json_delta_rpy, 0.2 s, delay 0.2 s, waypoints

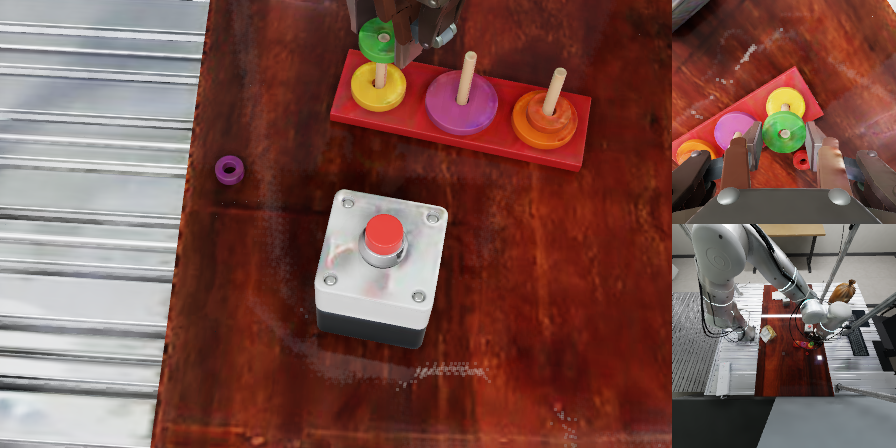R 589 -118 78, -5 -5 -100, 74 -67 0, 34. Camera 597 267 552, 3 -45 -89, -100 -7 0

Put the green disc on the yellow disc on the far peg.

{"arm": {"position": {"x": -0.2, "y": 1.0, "z": -14.2}, "rotation": {"roll": -0.5, "pitch": 0.3, "yaw": 0.0}, "grip": 0.00}}
